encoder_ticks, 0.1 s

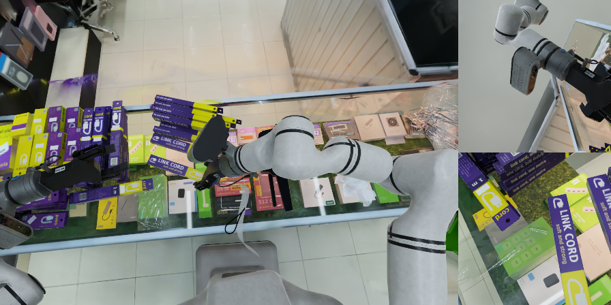R joints 87 75 -124 -85 -79 -70 196, 337 84 68, 9 51 -86, 86 -47 -19, 61. L joints -26 -69 57 45 52 112 -36, 355 255 207, 30 -95 -7, -36 -4 -93, 57. Camera 195 27 660, 32 -3 -95, -9 -100 0
3037,2900,632,1086,1144,1251,4281,61,1750,1258,2702,2555,2636,3317,1643,57

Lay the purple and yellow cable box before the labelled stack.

3053,2900,617,1058,1113,1257,4293,62,1750,1258,2702,2555,2636,3317,1643,56
